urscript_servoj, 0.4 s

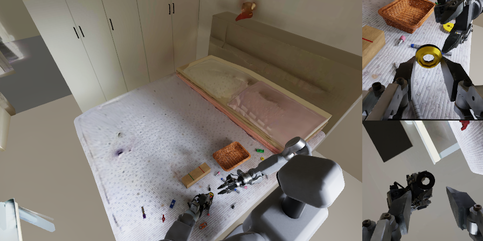R joints -5 33 -88 96 146 -24 -47, 328 -3 232, 21 98 1, -34 8 -94, 47. L joints -37 -28 119 -114 -66 -24 14, 337 64 236, 23 -87 -43, -94 -31 14, 31. Camera 41 520 1495, 56 -40 -73, -58 -81 0
servoj([-0.0792, 0.5782, -1.5377, 1.6808, 2.5451, -0.4126, -0.8235]) # right
rq_move(120) # right
servoj([-0.6451, -0.4890, 2.0777, -1.9882, -1.1593, -0.4148, 0.2393]) # left
rq_move(166) # left

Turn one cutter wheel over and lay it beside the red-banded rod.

servoj([-0.0786, 0.6283, -1.5283, 1.6822, 2.5892, -0.3867, -0.7938]) # right
rq_move(117) # right
rq_move(219) # left
